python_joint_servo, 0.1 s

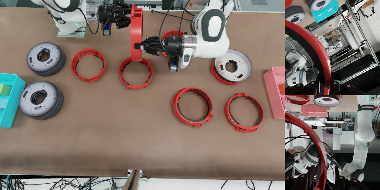R joints 79 -20 -28 -149 128 133 30, 268 -7 419, 3 100 0, -100 3 3, 41. L joints 4 5 -35 -120 -107 116 -22, 463 3 468, -2 -100 0, 87 -2 50, 20. Camera 881 24 1056, -33 0 -95, -1 100 0
right.servo_j([1.379, -0.352, -0.497, -2.601, 2.234, 2.314, 0.523])
right.gripper.move(0.041)
left.servo_j([0.065, 0.094, -0.616, -2.091, -1.865, 2.027, -0.382])
left.gripper.move(0.020)

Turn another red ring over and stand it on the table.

right.servo_j([1.387, -0.341, -0.498, -2.591, 2.236, 2.321, 0.509])
right.gripper.move(0.002)
left.servo_j([0.065, 0.094, -0.616, -2.091, -1.863, 2.027, -0.382])
left.gripper.move(0.000)
